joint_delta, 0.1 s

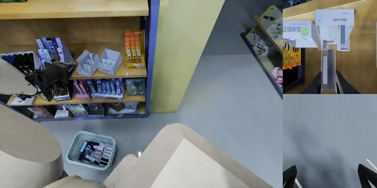R joints -15 -7 3 7 0 29 0, 473 -328 52, 77 -6 -63, 3 -99 13, 89. L joints 17 129 -89 -132 -80 48 12, 240 608 695, 85 29 -44, -32 95 -1, 20. Torso joints -613. Base. Head 40 58. Camera 106 86 1156, 41 35 -84, 65 -76 0

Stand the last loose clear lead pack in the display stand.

L556492493511484447513489 B500500500
